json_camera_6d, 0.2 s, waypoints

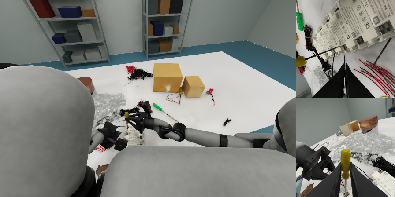R -100 101 526, -97 -16 18, 23 -40 89, 17. L -153 180 543, 35 21 91, -39 92 -7, 2. Base. Camera 573, 1 -69 -73
{"right": {"position": [-0.100, 0.101, 0.526], "rotation": [0.071, -0.902, -0.425, 0.235, -0.399, 0.886], "gripper": 0.017}, "left": {"position": [-0.153, 0.180, 0.543], "rotation": [0.854, 0.332, -0.401, -0.388, 0.919, -0.065], "gripper": 0.002}, "base": [0.000, 0.000, 0.000]}

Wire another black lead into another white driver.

{"right": {"position": [-0.102, 0.106, 0.529], "rotation": [0.068, -0.904, -0.423, 0.235, -0.397, 0.887], "gripper": 0.000}, "left": {"position": [-0.150, 0.181, 0.545], "rotation": [0.853, 0.331, -0.403, -0.387, 0.920, -0.065], "gripper": 0.000}, "base": [0.000, 0.000, 0.000]}
